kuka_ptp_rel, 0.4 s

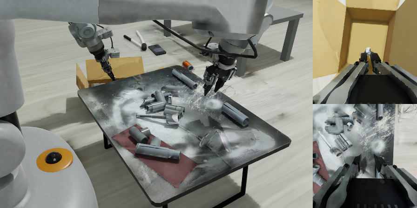R joints 25 64 -73 63 37 -29 -55, 594 -47 346, 3 35 -94, 100 -6 1, 36. L joints -26 -43 129 -60 -117 5 8, 511 529 152, 36 4 -93, -19 -98 -11, 10. Camera 28 -651 823, 44 72 -54, 85 -52 0

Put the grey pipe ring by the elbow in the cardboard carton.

R: PTP_REL {A1 -2.25, A2 -2.39, A3 2.53, A4 8.14, A5 2.67, A6 -4.43, A7 6.43}
R: GRIP(34.9)
L: PTP_REL {A1 12.39, A2 -2.21, A3 -8.15, A4 10.91, A5 -4.20, A6 -1.03, A7 1.86}
L: GRIP(0.0)
